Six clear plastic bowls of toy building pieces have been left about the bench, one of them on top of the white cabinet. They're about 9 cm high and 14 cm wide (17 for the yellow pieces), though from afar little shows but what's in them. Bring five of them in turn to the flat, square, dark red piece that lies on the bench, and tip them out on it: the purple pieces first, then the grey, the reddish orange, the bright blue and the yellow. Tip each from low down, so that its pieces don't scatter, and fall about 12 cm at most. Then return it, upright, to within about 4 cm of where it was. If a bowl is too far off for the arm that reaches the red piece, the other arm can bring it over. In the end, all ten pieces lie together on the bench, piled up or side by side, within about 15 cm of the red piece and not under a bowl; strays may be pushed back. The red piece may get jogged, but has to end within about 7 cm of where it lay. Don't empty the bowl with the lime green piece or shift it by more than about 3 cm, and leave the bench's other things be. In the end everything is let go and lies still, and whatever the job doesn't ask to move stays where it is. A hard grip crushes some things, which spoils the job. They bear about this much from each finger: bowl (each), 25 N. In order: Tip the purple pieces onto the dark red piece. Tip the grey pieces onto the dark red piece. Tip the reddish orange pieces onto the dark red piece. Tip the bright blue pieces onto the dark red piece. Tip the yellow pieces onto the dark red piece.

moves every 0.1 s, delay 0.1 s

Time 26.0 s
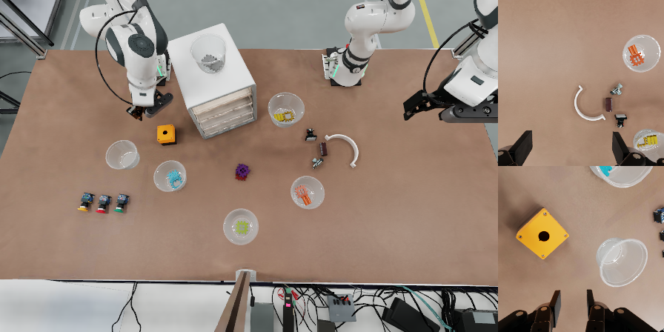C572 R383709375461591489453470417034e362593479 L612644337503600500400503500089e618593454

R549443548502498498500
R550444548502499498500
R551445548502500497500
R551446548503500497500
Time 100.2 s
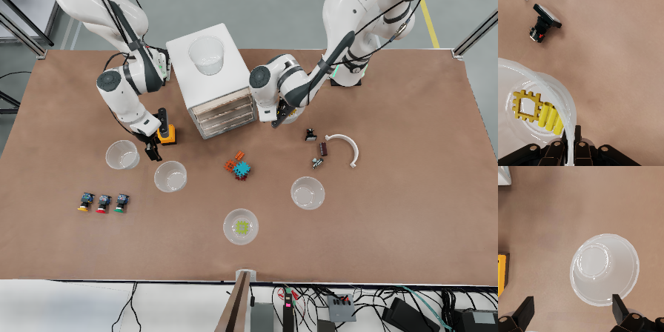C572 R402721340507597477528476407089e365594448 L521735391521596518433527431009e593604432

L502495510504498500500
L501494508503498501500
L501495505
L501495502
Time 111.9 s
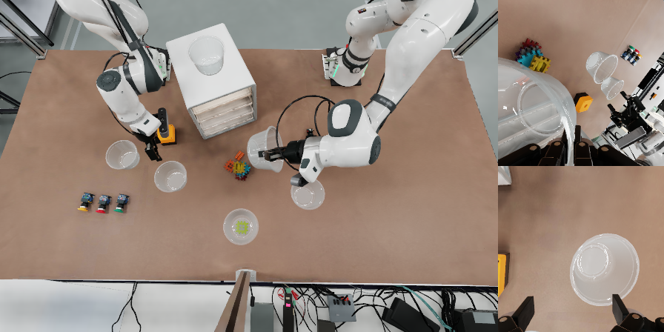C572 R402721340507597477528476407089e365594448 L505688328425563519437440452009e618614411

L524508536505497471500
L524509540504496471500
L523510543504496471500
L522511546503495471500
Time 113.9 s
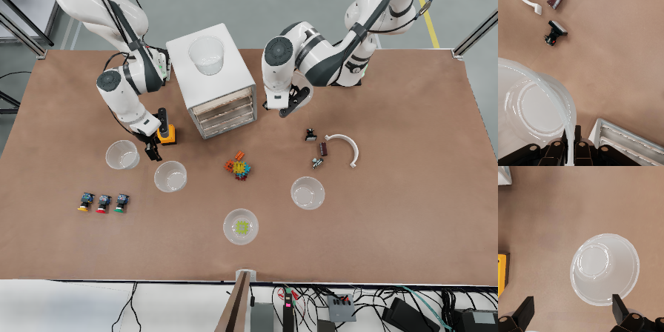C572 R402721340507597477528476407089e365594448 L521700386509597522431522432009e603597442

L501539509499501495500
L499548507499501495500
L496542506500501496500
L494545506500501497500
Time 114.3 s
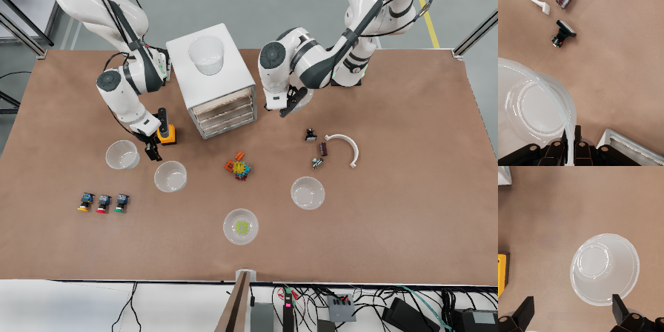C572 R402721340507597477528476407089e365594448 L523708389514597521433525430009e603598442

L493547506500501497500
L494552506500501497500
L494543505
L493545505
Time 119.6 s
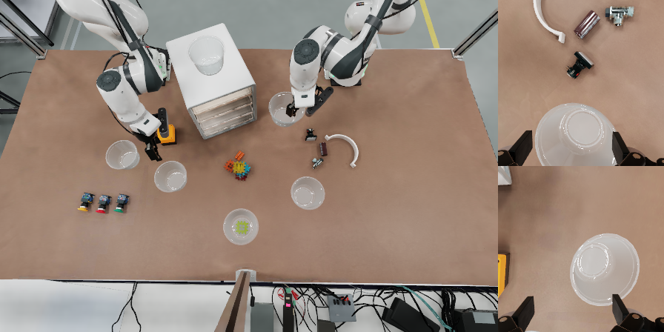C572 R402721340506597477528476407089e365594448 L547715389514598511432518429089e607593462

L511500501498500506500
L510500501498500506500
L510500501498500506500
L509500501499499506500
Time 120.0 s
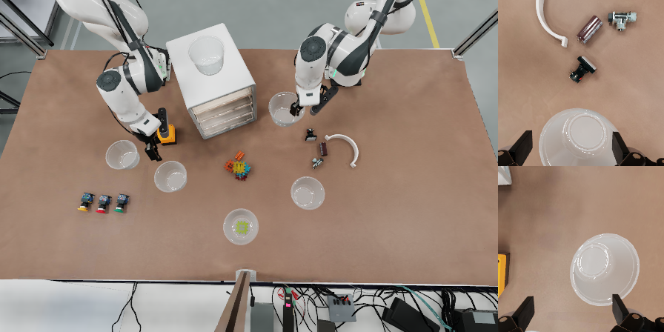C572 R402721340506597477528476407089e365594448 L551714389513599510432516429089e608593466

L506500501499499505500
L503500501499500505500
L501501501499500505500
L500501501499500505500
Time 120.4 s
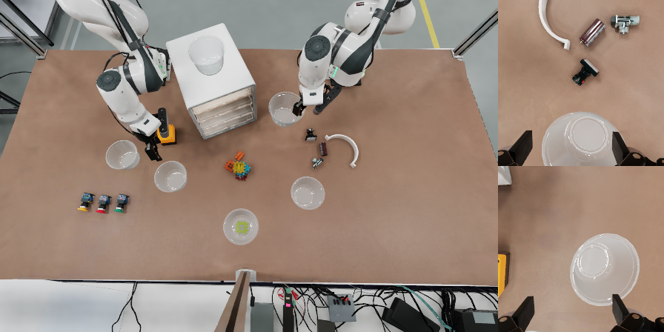C572 R402721340506597477528476407089e365594448 L553714390513599510432516428089e608593468

L499501501499500505500
L499501501499500505500
L500500501499500504500
hold
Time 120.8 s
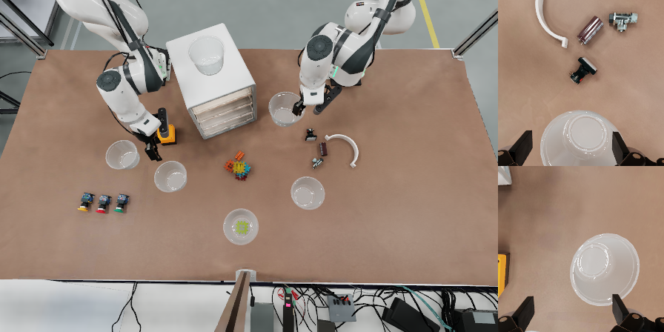C572 R402721340506597477528476407089e365594448 L552714390510599509432514428089e608593470

hold
hold
hold
hold
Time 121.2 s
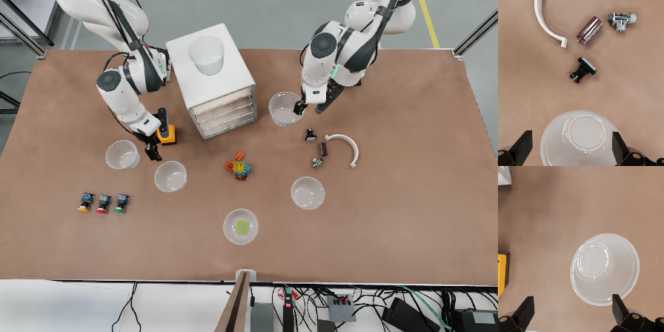C572 R402721340506597477528476407089e365594448 L553714390509599508432512428089e609593472

hold
hold
hold
hold
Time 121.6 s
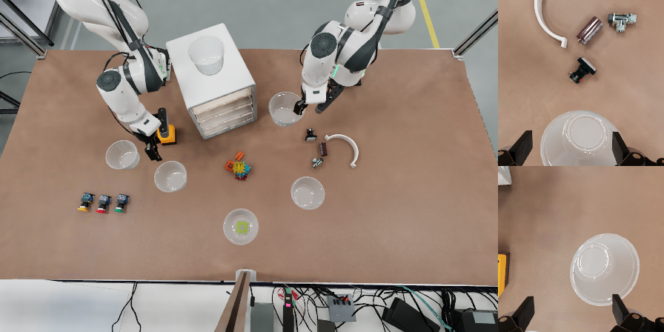C572 R402721340506597477528476407089e365594448 L553714390509599508432512428089e609593472

hold
hold
hold
hold
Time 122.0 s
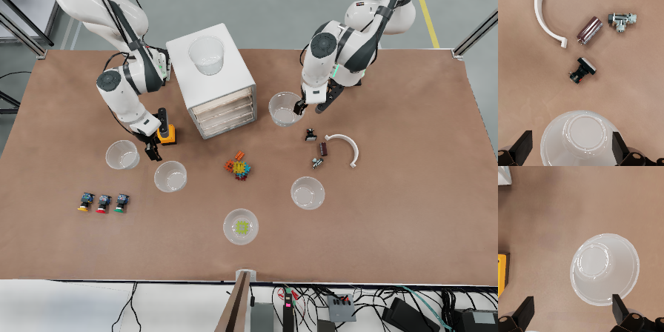C572 R402721340506597477528476407089e365594448 L553714390509599508432512428089e609593472

hold
hold
hold
hold
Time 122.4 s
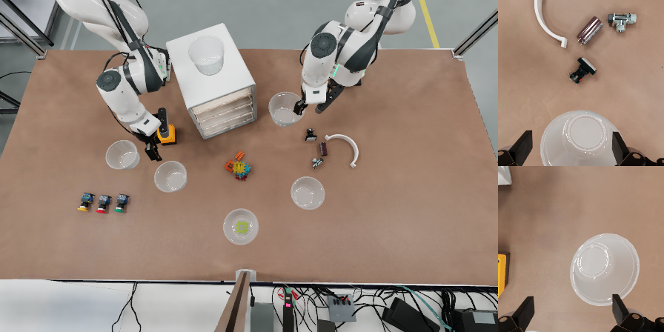C572 R402721340506597477528476407089e365594448 L553714390509599508432512428089e609593472

done
